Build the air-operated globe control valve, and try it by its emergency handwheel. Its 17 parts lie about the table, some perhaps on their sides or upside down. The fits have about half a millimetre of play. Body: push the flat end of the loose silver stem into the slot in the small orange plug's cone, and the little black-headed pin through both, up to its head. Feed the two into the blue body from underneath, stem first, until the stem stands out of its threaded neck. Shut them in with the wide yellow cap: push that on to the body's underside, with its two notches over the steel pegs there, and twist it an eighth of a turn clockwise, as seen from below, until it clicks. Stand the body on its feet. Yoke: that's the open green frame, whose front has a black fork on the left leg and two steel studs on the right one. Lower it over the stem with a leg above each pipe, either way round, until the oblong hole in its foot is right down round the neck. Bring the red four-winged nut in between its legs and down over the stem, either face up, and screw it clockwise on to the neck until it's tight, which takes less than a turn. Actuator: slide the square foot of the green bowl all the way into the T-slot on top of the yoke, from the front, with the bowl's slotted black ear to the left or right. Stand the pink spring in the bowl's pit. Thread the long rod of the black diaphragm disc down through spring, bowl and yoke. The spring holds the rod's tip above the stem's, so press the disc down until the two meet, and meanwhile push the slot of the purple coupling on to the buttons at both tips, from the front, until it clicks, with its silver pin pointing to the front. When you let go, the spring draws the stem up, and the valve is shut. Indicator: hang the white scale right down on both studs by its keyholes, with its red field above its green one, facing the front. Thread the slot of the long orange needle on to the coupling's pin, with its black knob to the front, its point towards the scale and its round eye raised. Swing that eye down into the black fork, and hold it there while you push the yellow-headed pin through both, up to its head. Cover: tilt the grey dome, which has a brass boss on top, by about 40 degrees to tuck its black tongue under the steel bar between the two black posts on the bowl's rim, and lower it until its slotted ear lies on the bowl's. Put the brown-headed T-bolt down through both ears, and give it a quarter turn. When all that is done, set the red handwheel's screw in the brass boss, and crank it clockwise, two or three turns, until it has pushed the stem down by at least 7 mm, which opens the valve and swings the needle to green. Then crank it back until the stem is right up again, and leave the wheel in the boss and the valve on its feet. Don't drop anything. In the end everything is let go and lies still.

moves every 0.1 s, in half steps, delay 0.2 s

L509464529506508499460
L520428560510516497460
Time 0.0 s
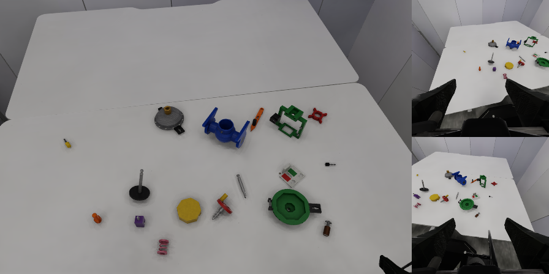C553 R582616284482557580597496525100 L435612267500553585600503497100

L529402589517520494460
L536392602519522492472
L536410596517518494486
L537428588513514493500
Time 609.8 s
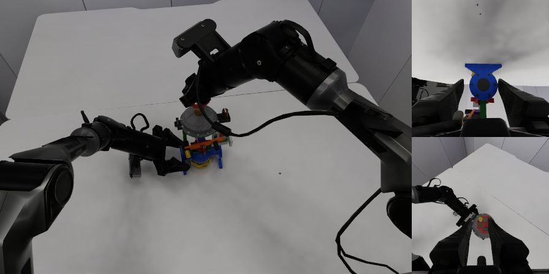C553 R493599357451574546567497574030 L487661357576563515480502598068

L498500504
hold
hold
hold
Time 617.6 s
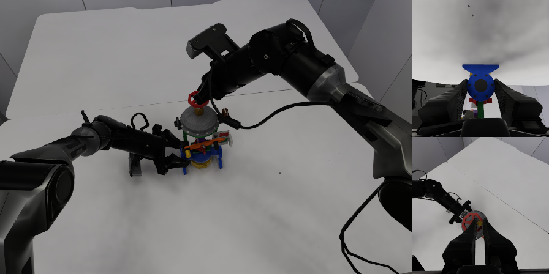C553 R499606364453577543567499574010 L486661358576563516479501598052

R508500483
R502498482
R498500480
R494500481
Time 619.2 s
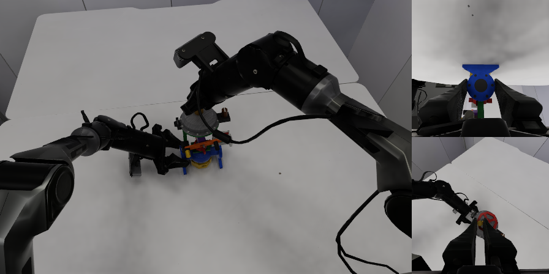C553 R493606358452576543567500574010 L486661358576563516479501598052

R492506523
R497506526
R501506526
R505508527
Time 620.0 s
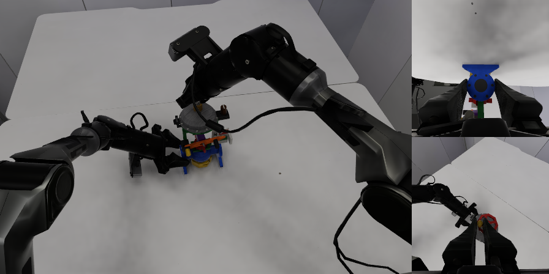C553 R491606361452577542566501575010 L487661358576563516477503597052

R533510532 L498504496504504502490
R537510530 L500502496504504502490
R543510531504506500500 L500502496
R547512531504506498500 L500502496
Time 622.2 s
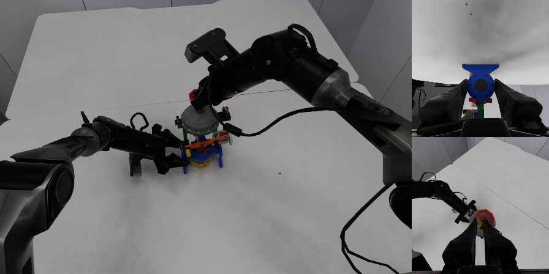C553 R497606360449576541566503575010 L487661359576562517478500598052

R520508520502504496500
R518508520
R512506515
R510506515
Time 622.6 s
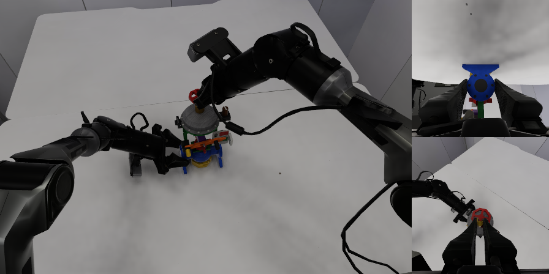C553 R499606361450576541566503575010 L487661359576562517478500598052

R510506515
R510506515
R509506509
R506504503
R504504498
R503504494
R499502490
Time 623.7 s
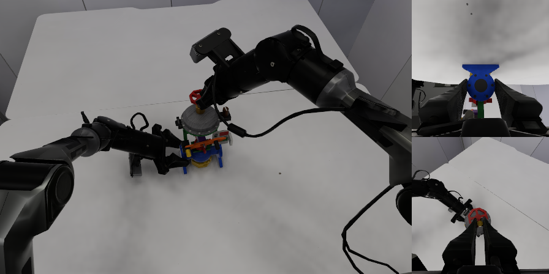C553 R500606361452576544568500574010 L487661358576563517478500598052

R485500474
R484500478
R484498482
R484498482
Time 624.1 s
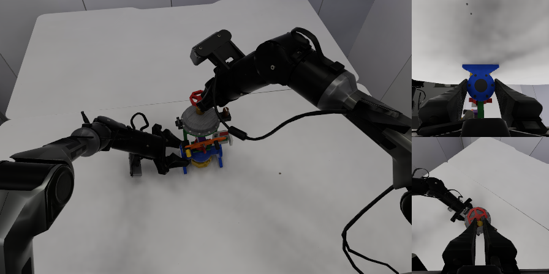C553 R501607360453576544568499573010 L487661358576563517478500598052

R484498482
R484498482
R488498485
R491498487
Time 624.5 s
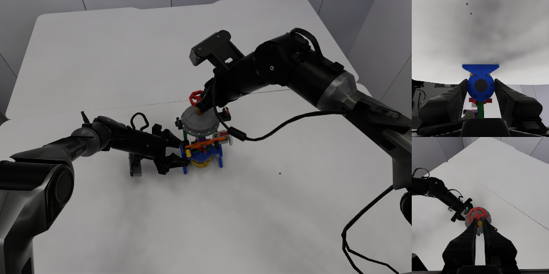C553 R500607360453576544568499573010 L487661358576563517478500598052

R495498491
R496498496
R498496498
hold
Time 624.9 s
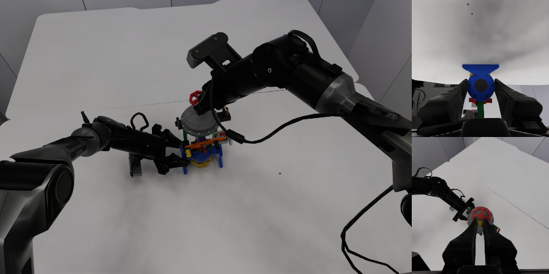C553 R499607358453577544567499574010 L487661358576563517478500598052

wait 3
R496500496
R492502495
R490502495
R490502495
R490502499
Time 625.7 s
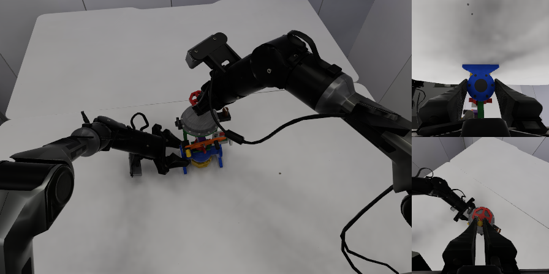C553 R498607357452577543567500574010 L487661358576563517478500598052

R488502501
R488502501
R486504503
R487506505
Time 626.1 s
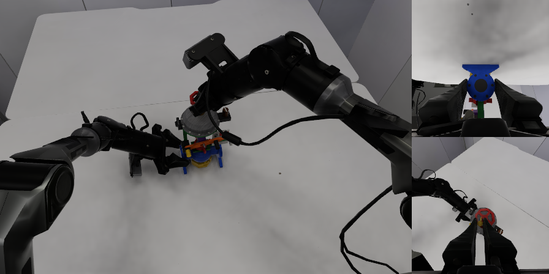C553 R497606357452576543567501574010 L487661358576563517478500598052

R485508505
R485508507
R485508507
R487508507
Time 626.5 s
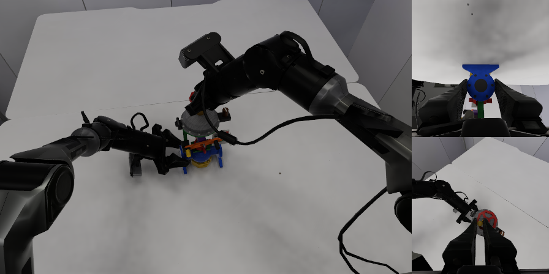C553 R495606357452576543567501574010 L487661358576563517478500598052

R487508509
R487508511
R487508513
R488510515
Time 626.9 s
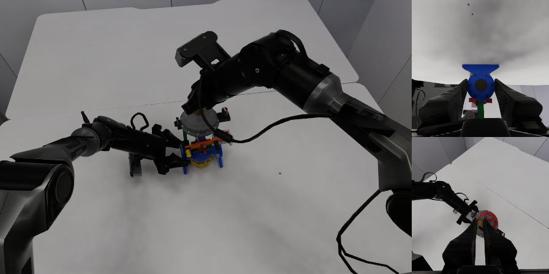C553 R494606358452576543567501574010 L487661358576563517478500598052

R488510515
R490510517
R490510517
R492510519
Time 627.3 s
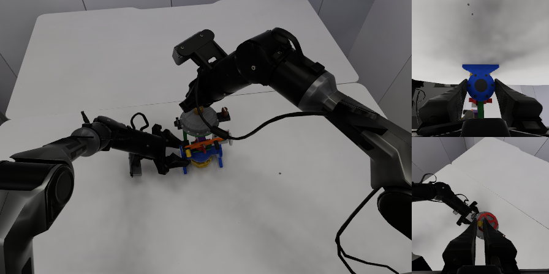C553 R493606359452577543567501574010 L486661358576563517478500598052

R494510521
R498510524
R500500500500500500500
R500500500
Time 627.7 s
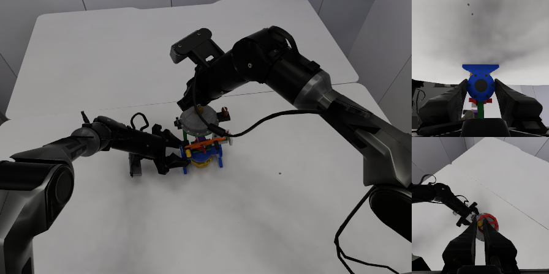C553 R492606360452577542567501574010 L486661358576563517478500598052

hold
R502502504
R502502504
R504502502
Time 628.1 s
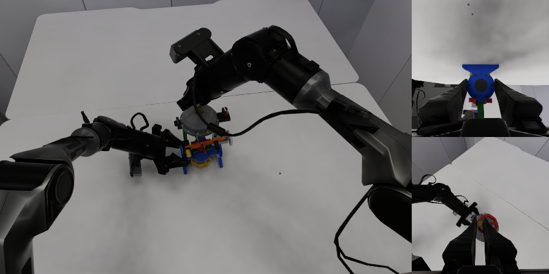C553 R492606360452577542567501574010 L486661358576563517478500598052

R506504501
R508504499
R506504499504500500500
R506506499
R506508499
R504508502
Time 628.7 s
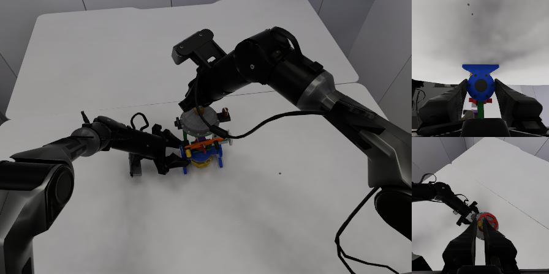C553 R493606359452577543567501574010 L486661358576563517478500598052

R504508502
R502508504
R502508504
R502508504
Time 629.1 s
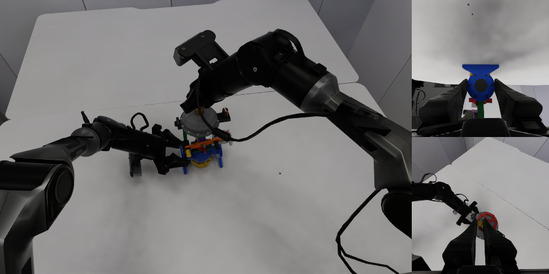C553 R493606358452576543567501574010 L486661358576563517478500598052

R502508504
R502506504
R502506502
R500506502
R500506502
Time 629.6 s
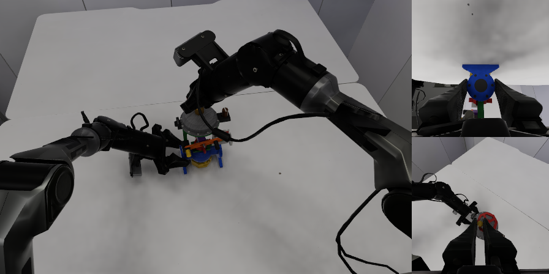C553 R493606358452576543567500574010 L486661358576563517478500598052

R500504500
R500504500
R500504500
R500504500
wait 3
R500502500500500498490
hold
R502502500500500500492
R502502502500500500492
R502502500500500498492
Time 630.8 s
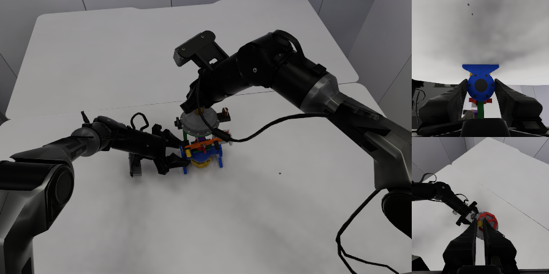C553 R493606358452576543567500574009 L487661358576563517478500598052

R500502500
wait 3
R502502500502500502492
R502502498506500505492
R502500496507500507492
R502500496509500509492
R502500496509500509492
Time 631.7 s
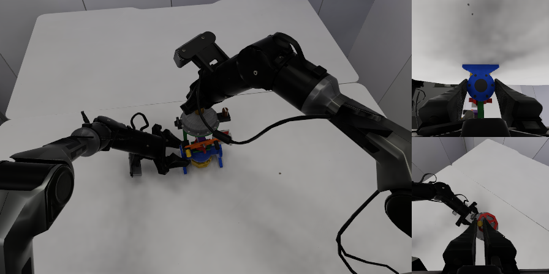C553 R493606358451575545567499574009 L487661358576563517478500598052

R502496496511500509492
R500494496509500509492
R500494498507500509492
R500496498505500507492
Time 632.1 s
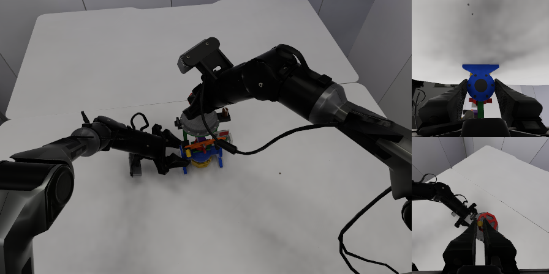C553 R494607358448571549567498574009 L487661358576563517478500598052

R500498500504500504492
hold
hold
hold
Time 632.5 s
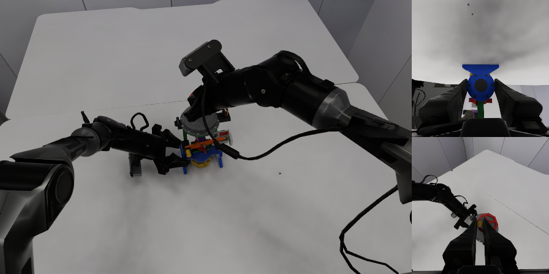C553 R494607358447568550567497574009 L487661358576563517478500598052

hold
R498498502
R493498505498500502491
R491498507
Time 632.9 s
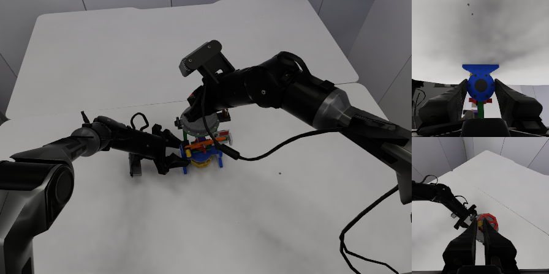C553 R494607358447568551567497574009 L486661358576563517478500598052

R491498509
R493498509
R495498512
R497498512
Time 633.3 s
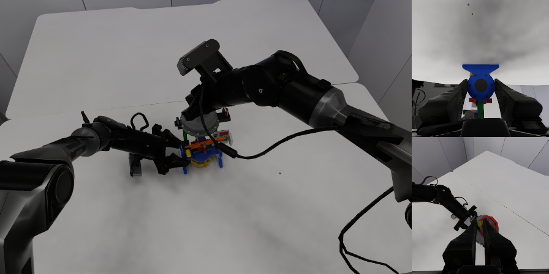C553 R492607359446568551567497574009 L486661358576563517478500598052

R499498512
R499498512
R501498514
R501498514
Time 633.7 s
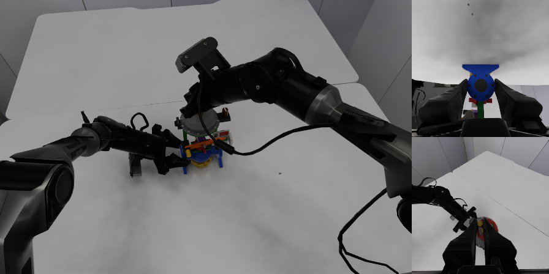C553 R492607361446568550567498574009 L486661358576563517478500598052

R501498514
R503498512
R503498512
R505498511
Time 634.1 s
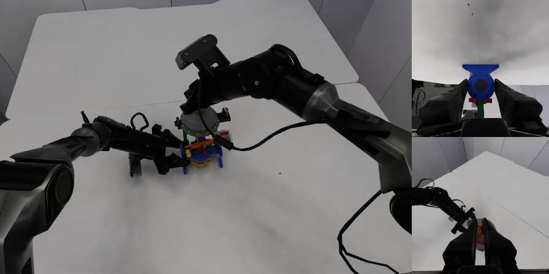C553 R492607363446568550567498574009 L486661358576563517478500598052

R505498511
R505498511
R507498511
R507498509
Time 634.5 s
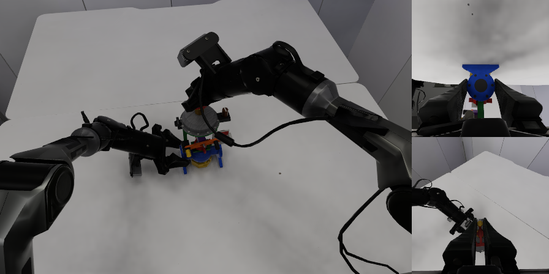C553 R493607364446568550567498574009 L486661358576563517478500598052

R509498509
R509498509
R509498507
R511500507
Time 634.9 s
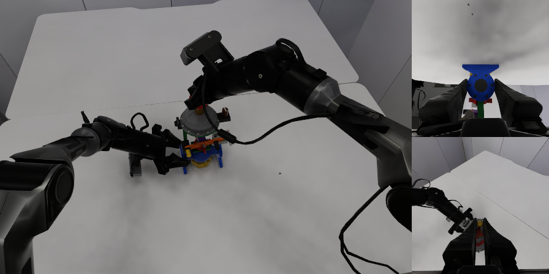C553 R494607365446568550567498574009 L486661358576563517478500598052

R512500505
R514500505
R516500504
R516500504
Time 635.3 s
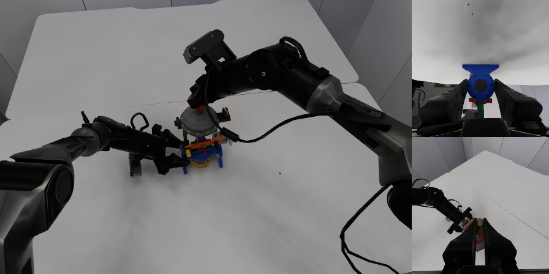C553 R495608366446568550567499575009 L486661358576563517478500598052

R516500502
R514500499
R514500499
R510500499
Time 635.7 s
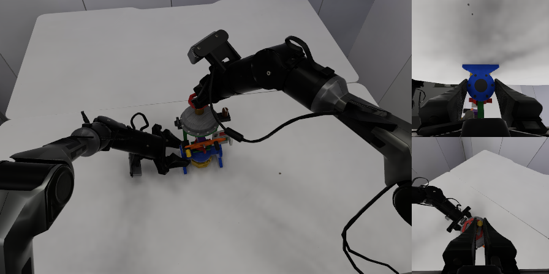C553 R497608366446568549567499574009 L486661358576563517478500598052

R506498501
R504498502
R504498502
R504498502
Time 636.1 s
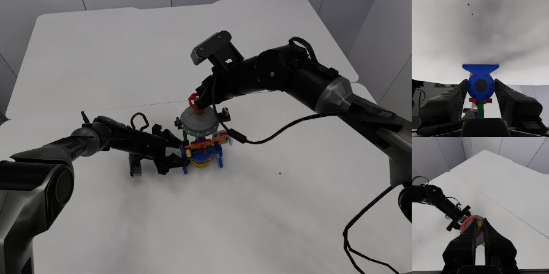C553 R498608365446568549567499574009 L486661358576563517478500598052

R504498502
R504498502
R504498502
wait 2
R508500499
R513500495
R513500491
R511500489
R507500493
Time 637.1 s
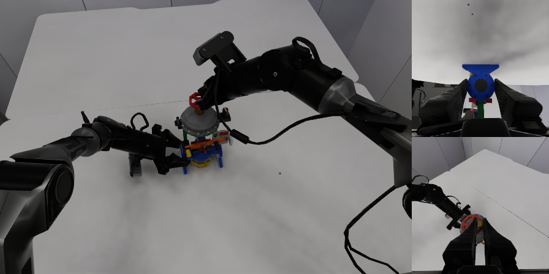C553 R499608365446568549567499574009 L486661358576563517478500598052

R503500490
R501500488
R501500488
R497500486
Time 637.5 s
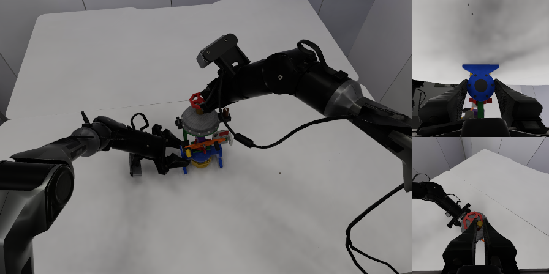C553 R501608363446568549567499574009 L486661358576563517478500598052

R494500483
R494500483
R492500483
R488500481
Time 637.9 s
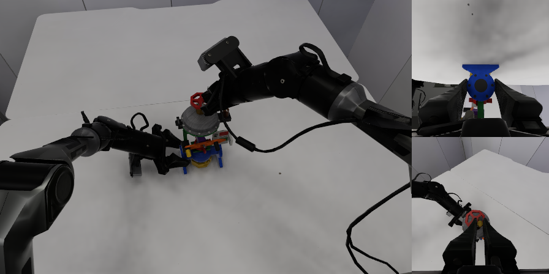C553 R501608361446568550567499574009 L486661358576563517478500598052

R490500483
R488500485
R484500482
R486500484
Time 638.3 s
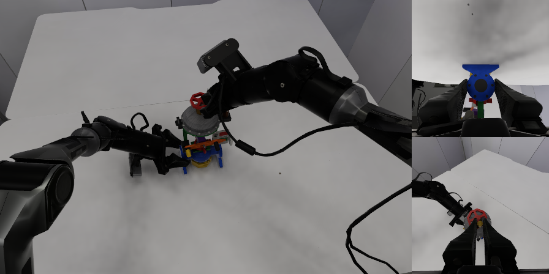C553 R501608360446568550567499574009 L486661358576563517478500598052

R482500484
R480500484
R479500486
R477500488
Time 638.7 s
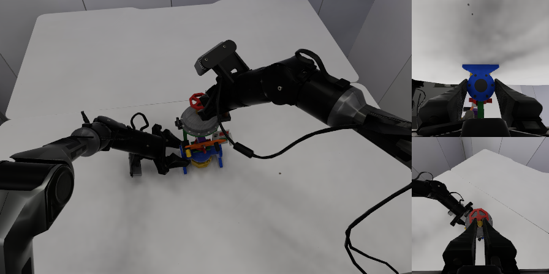C553 R499608359447568550567498574009 L486661358576563517478500598052

R475500489
R477498492
R474498495
R472500499
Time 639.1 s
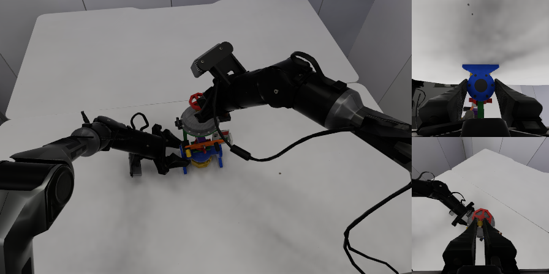C553 R498608358447568550567498574009 L486661358576563517478500598052

R476500499
R476500501
R476500503
R480500502
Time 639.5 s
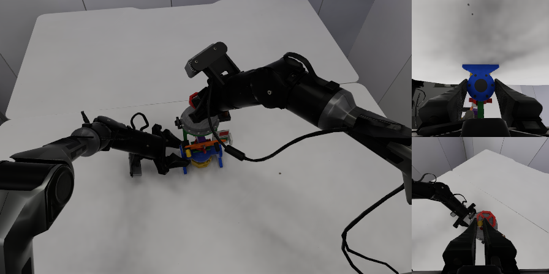C553 R495608358446568550567499574009 L486661358576563517478500598052

R483500504
R483502508
R485502507
R487500509
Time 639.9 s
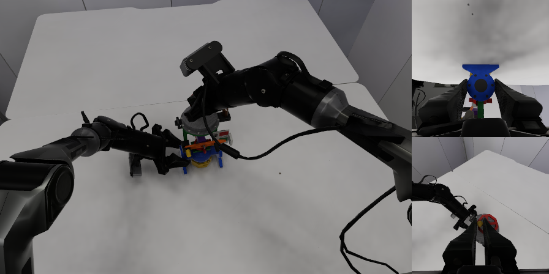C553 R493608359446568550567499574009 L486661358576563517478500598052

R489500511
R491500509
R493500511
R495500512
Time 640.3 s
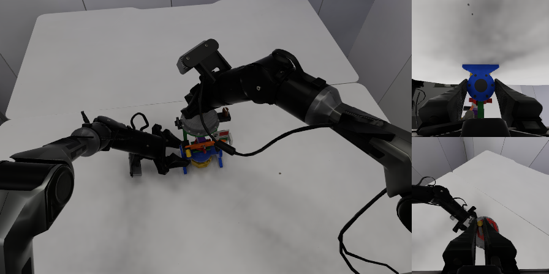C553 R492609361446568550567499574009 L486661358576563517478500598052

R495500510
R497500510
R499502512
R499500508
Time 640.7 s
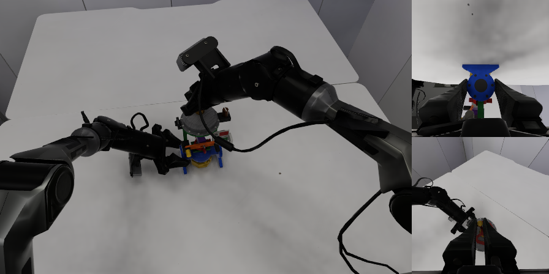C553 R492609363446568550567498574009 L486661358576563517478500598052

R501500506
R501500506
R500500504
R502500504
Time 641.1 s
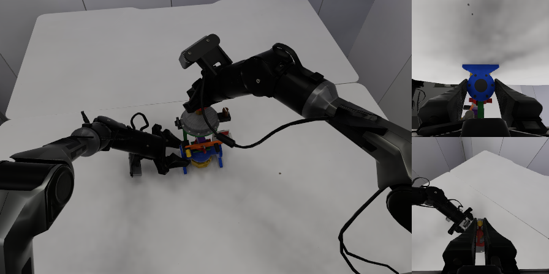C553 R493609365447568551567497574009 L486661358576563517478500598052

R504500504
hold
R504500502
R508502501
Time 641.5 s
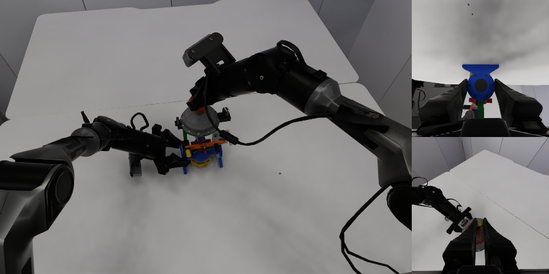C553 R495609366447568550567498574009 L486661358576563517478500598052

R506502501
R508502499
R510500499
R508500499
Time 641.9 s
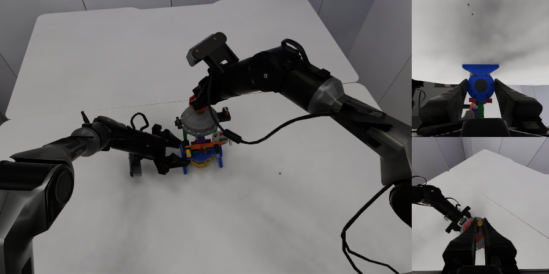C553 R496609366447568550567498574009 L486661358576563517478500598052

R510500497
R510498497
R508498497
R509498495
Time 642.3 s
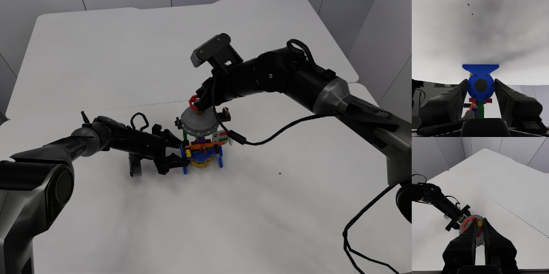C553 R498609366446569549567499574009 L486661358576563517478500598052

R509498491
R507498495
R505498492
R505500488
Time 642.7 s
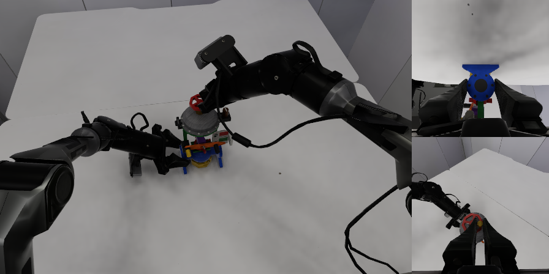C553 R500609364446568549567499574009 L486661358576563517478500598052

R503500490
R499500488
R497500486
R496500483
